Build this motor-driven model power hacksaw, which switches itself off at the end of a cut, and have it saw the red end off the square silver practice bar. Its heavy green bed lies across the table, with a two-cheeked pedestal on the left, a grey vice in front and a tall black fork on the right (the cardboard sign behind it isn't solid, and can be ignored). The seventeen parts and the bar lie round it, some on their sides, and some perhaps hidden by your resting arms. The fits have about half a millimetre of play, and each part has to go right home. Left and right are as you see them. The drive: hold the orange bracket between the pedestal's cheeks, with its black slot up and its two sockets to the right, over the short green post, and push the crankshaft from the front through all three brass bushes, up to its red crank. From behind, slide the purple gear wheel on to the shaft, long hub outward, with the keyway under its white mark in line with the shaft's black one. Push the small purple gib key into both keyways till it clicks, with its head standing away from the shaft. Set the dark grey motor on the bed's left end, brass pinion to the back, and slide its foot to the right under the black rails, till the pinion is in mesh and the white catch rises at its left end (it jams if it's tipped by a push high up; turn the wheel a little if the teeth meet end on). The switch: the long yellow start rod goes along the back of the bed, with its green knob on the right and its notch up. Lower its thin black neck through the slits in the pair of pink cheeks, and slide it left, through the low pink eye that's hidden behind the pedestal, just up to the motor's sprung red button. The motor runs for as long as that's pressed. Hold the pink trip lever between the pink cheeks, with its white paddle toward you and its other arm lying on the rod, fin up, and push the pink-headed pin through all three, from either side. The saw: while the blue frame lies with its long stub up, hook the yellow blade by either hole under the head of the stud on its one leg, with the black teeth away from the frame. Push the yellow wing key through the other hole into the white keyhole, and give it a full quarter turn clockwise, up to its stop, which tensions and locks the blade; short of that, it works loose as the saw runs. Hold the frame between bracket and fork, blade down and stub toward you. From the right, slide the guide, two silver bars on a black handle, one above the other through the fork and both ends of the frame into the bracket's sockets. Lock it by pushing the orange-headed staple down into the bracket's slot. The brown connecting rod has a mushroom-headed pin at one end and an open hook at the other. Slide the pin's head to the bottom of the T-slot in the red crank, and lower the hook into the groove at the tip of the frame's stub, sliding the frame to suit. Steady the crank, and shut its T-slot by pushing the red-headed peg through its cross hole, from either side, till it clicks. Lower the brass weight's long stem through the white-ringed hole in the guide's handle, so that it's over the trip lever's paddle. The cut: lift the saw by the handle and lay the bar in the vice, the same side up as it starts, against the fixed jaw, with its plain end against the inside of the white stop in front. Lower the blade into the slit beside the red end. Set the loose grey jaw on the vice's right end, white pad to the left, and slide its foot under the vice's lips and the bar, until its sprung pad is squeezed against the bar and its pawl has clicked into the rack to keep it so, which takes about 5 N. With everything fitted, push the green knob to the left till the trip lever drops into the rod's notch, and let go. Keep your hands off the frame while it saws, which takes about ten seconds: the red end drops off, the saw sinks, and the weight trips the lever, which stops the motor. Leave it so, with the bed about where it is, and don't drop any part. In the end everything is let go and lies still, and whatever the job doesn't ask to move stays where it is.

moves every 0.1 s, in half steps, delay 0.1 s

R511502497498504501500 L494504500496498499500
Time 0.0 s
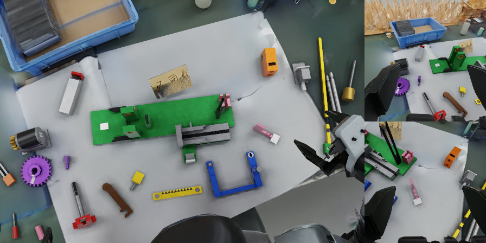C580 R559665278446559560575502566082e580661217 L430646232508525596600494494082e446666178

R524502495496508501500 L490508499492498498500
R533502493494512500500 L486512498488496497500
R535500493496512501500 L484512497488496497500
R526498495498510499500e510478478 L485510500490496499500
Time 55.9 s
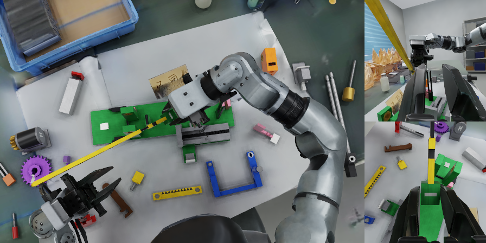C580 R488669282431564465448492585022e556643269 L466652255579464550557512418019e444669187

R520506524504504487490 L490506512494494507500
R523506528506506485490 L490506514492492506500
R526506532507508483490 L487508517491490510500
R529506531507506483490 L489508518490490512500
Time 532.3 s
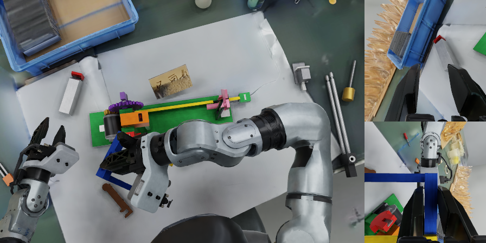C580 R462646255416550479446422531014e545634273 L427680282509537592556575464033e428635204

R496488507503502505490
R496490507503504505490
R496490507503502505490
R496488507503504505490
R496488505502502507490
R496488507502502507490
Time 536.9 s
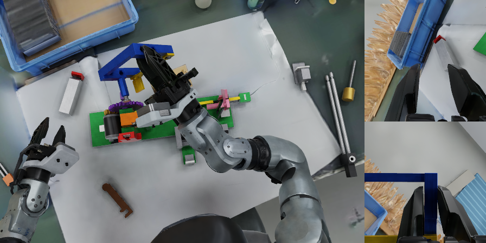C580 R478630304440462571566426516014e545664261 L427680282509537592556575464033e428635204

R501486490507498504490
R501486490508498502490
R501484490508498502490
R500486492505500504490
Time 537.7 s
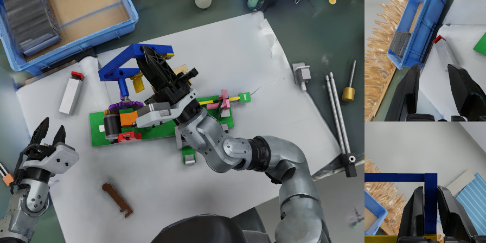C580 R478630304440462571566426516014e545664261 L427680282509537592556575464033e428635204

R501484490507498504490
R499484489508498502490
R499484489508498502490
R500486492505500504490
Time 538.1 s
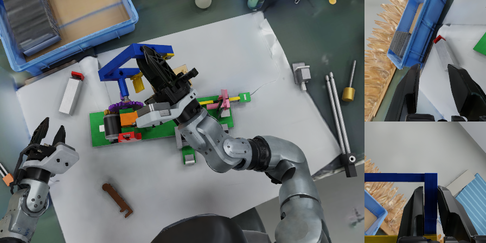C580 R477630304440462571566426516014e545664261 L427680282509537592556575464033e428635204

R500486492505500504490
R500486492505500504490
R501484490508498502490
R501484490508498502490
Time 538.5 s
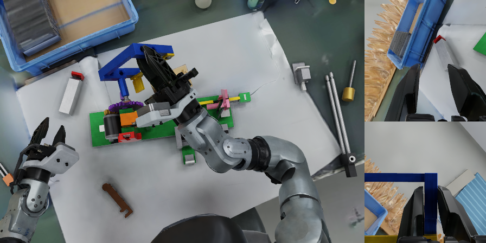C580 R478630304441462571566426516014e545664261 L427680282509537592556575464033e428635204

R501486490508498502490
R498486491505500504490
R500488492
R500490494
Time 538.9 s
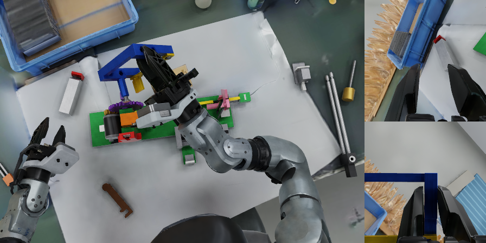C580 R478629303441462571566426516014e545664261 L427680282509537592556575464033e428635204

R500488494506498502490
R500488492506498502490
R500488492
R500490494
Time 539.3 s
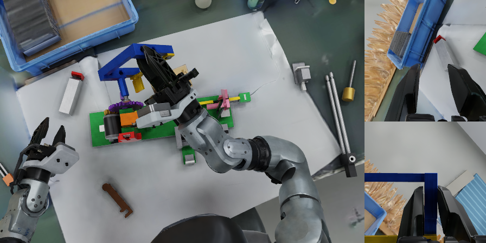C580 R478629303441461571566427515014e545664261 L427680282509537592556575464033e428635204

R500490494
R500490494 L508494500503498490500
R500490494 L519488499506494481500
R500490494 L527482499508490471500
R500490494 L532482499510490465500
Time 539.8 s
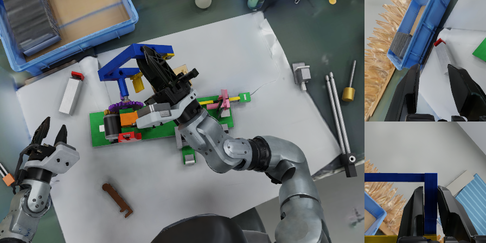C580 R478629303441461570566427515014e545664261 L428679282509535593561572467033e428635204

R500490494 L534482499511488462500
R500492494 L535478500512488460500
R499494496 L535478500512488460500
R499496498 L536480498510488459500
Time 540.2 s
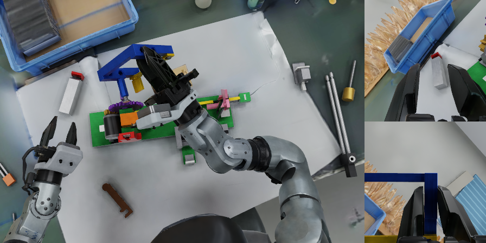C580 R478628303441460570566427515014e545664261 L434675282509526596578558476033e428635203

L536480498510488457500
L538480498510488457500
L538480498512488458500
L540480499512488460500
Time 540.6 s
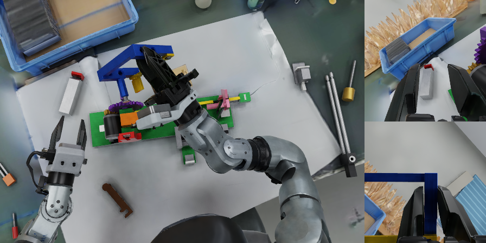C580 R478628303440460570566427515014e545664261 L440671283507517598591539487033e428635203

L540482497510490459500
L538482496510490457500
L538480498510490457500
L538480498512488458500
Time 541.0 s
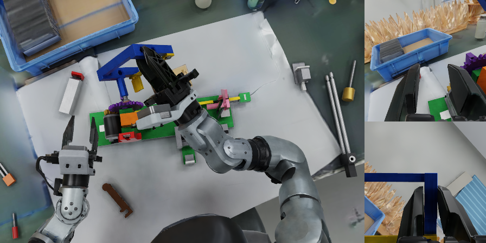C580 R478628303441459570567427514014e545664261 L447667283503509600599516495033e428638204

L540478499512488460500
L540476499512490460500
L538474498512490460500
L538476496512490458500
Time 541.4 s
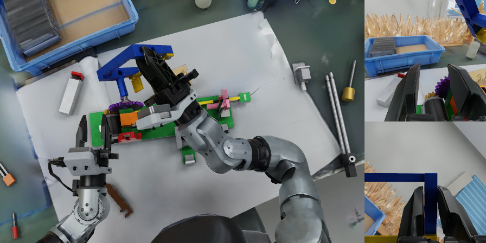C580 R478628303441460569567427514014e545664261 L453664283497502600600492503033e429642207

L536476498511490462500
L534476497512492466500
L526480497510494474500
L528478496513492470500
